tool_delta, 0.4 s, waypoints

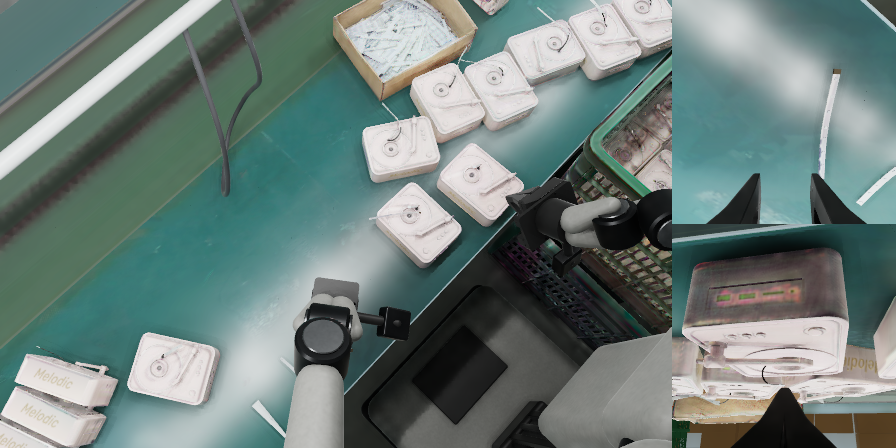R 277 903 309, -39 75 53, -80 0 -60, 0. L -14 915 113, 0 100 1, -14 1 -99, 23. Camera 992, -1 96 29, 100 1 0

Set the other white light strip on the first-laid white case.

R491503499499498500500 L498518509499499502501
